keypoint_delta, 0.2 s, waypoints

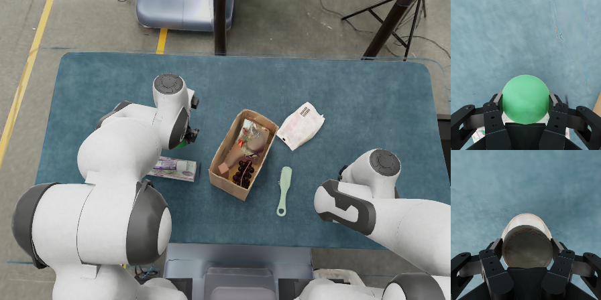R 360 1060 242, 0 100 0, -19 0 -98, 63. L -142 1048 427, -4 100 -2, 95 3 -31, 52. Camera 1139, 1 94 34, 100 -1 0

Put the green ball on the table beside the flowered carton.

R501504503493500459507499538 L498512494472498516546503487
